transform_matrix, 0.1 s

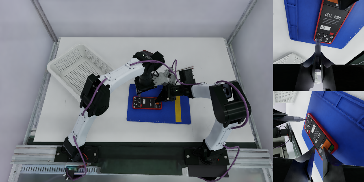R 288 -87 35, 15 82 -55, 33 -56 -76, 23. L 305 14 92, 1 -7 -100, -97 -24 1, 14. Camera -157 15 946, 48 1 -88, 2 -100 -1
right matrix: 0.933 0.328 0.147 0.288 0.068 -0.561 0.825 -0.087 0.353 -0.760 -0.546 0.035; gripper: 0.023
left matrix: 0.243 -0.970 0.012 0.305 -0.967 -0.244 -0.071 0.014 0.071 0.006 -0.997 0.092; gripper: 0.014

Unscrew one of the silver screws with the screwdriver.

right matrix: 0.944 0.300 0.138 0.283 0.073 -0.598 0.798 -0.092 0.322 -0.744 -0.586 0.024
left matrix: 0.682 -0.730 0.037 0.303 -0.729 -0.683 -0.043 0.015 0.057 0.002 -0.998 0.082; gripper: 0.000
